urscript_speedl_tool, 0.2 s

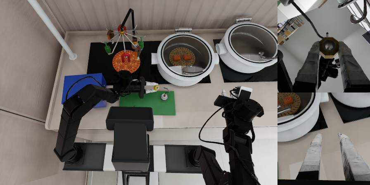R 380 603 242, 27 42 87, 96 0 -29, 28. L 75 713 315, 97 22 10, 7 -67 74, 27. Camera 844, -1 93 37, 100 1 0

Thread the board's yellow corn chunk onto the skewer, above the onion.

speedl(in_tool([0.000, 0.000, 0.000, 0.00, 0.00, 0.00]), a=5) # right
rq_move(185) # right
speedl(in_tool([0.031, -0.003, 0.070, -0.04, 0.00, -0.04]), a=5) # left
rq_move(214) # left
